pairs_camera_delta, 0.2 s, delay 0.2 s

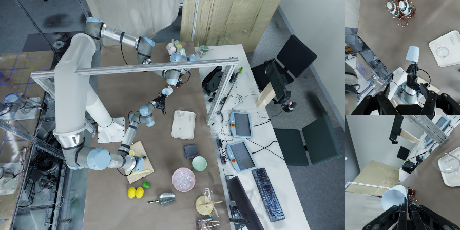R -62 -178 1735, 57 -48 66, 1 81 58, 4. L -34 -271 1554, -60 41 69, 67 73 14, 88. Camera 1770, 0 -46 -89

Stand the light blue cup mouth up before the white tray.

R: position x=-12 y=+149 z=+91 rotation rx=-30.1 ry=-18.4 rz=+7.2 grip=-4 | L: position x=+0 y=+0 z=+0 grip=-1
